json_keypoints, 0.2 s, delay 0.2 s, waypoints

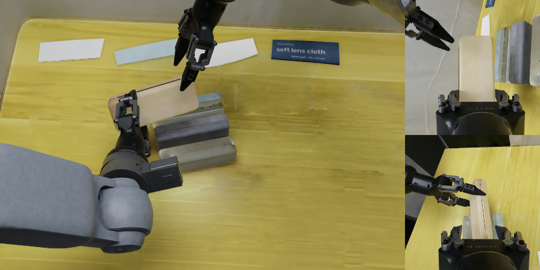R 556 -54 226, -25 44 -86, 95 -4 -30, 66. L 542 29 160, 81 -21 -55, -57 -7 -82, 68. Camera 96 21 1005, 39 -10 -91, -25 -97 0
{"right": {"points": [585.9, -107.1, 329.5, 514.9, -52.5, 238.7, 596.9, -56.2, 213.2]}, "left": {"points": [444.9, 54.5, 226.1, 516.7, 26.3, 124.2, 567.2, 32.4, 196.3]}}

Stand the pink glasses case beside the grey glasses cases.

{"right": {"points": [586.1, -107.3, 329.2, 515.1, -52.6, 238.5, 597.2, -56.4, 212.8]}, "left": {"points": [438.5, 47.9, 217.6, 527.3, 20.6, 137.9, 551.9, 23.1, 178.9]}}
